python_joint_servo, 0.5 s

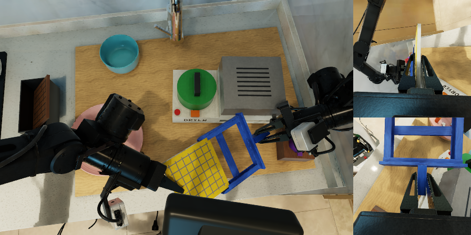R joints 11 123 -119 77 55 -135, 368 -131 131, -30 81 -50, 77 52 38, 14. L joints -38 89 -61 20 -42 154, 228 45 189, -25 -84 -49, 13 47 -87, 7. Camera 208 44 702, 30 4 -95, 13 -99 0
right.servo_j([0.183, 2.145, -2.073, 1.345, 0.957, -2.352])
right.gripper.move(0.014)
left.servo_j([-0.664, 1.558, -1.069, 0.343, -0.733, 2.694])
left.gripper.move(0.007)

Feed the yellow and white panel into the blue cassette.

right.servo_j([0.185, 2.143, -2.069, 1.344, 0.959, -2.351])
right.gripper.move(0.000)
left.servo_j([-0.672, 1.589, -1.094, 0.319, -0.723, 2.687])
left.gripper.move(0.002)
